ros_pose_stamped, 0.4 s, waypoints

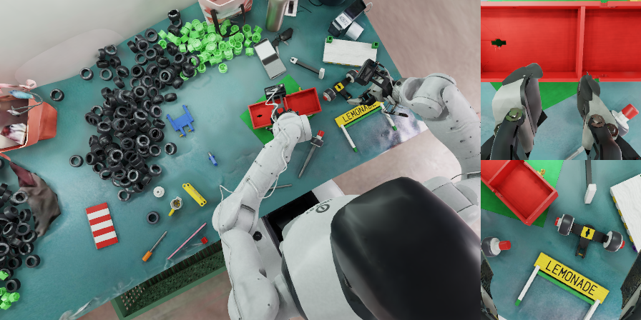R 369 -340 258, 56 32 -76, 50 -87 0, 120. L 415 -111 129, 34 -20 -92, -24 -96 12, 30. Camera 296 130 1265, 4 -2 -100, -48 -88 0
right_pose: {position: {x: 0.3693, y: -0.3401, z: 0.2582}, orientation: {x: -0.907, y: -0.244, z: -0.332, w: 0.087}}
right_gripper: {position: 0.1202}
left_pose: {position: {x: 0.4147, y: -0.1108, z: 0.1295}, orientation: {x: 0.973, y: -0.109, z: 0.184, w: 0.084}}
left_gripper: {position: 0.0301}

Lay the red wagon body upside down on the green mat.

right_pose: {position: {x: 0.3691, y: -0.3403, z: 0.2581}, orientation: {x: -0.907, y: -0.245, z: -0.332, w: 0.087}}
left_pose: {position: {x: 0.4128, y: -0.1356, z: 0.1208}, orientation: {x: 0.974, y: -0.109, z: 0.183, w: 0.083}}
left_gripper: {position: 0.0288}
